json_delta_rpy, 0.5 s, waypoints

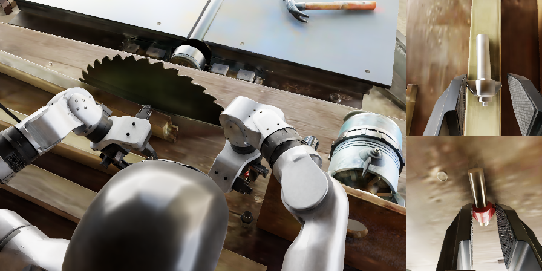R 330 -28 13, 4 -15 -99, 34 93 -12, 19. L 255 141 68, 5 -65 -76, -100 2 -9, 36. Camera -73 -72 672, 57 19 -80, 32 -95 0

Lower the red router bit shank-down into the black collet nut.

{"right": {"position": {"x": -1.4, "y": 6.2, "z": 47.4}, "rotation": {"roll": -0.1, "pitch": -0.2, "yaw": -0.3}, "grip": 0.00}, "left": {"position": {"x": 3.6, "y": 10.7, "z": 28.7}, "rotation": {"roll": 0.4, "pitch": -1.0, "yaw": 0.8}, "grip": 0.45}}
